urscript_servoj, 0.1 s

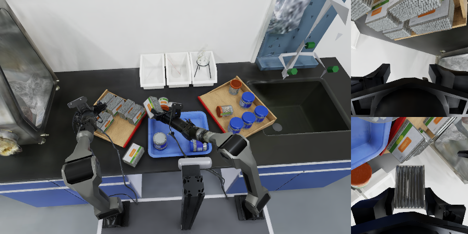R joints 41 123 -76 -7 -27 50, 446 104 154, 70 67 -23, -38 63 67, 46. L joints 16 96 -59 -11 -1 -2, 463 427 195, 84 24 -49, -37 91 -18, 72. Camera -174 33 1032, 55 -2 -83, -5 -100 -1
servoj([0.7081, 2.1399, -1.3351, -0.1146, -0.4767, 0.8687]) # right
rq_move(118) # right
servoj([0.2709, 1.6706, -1.0369, -0.1893, -0.0184, -0.0273]) # left
rq_move(39) # left

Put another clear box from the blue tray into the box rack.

servoj([0.7112, 2.1691, -1.4081, -0.1207, -0.5351, 1.0730]) # right
rq_move(170) # right
servoj([0.2812, 1.6623, -1.1028, -0.6378, 0.1924, 0.2788]) # left
rq_move(38) # left
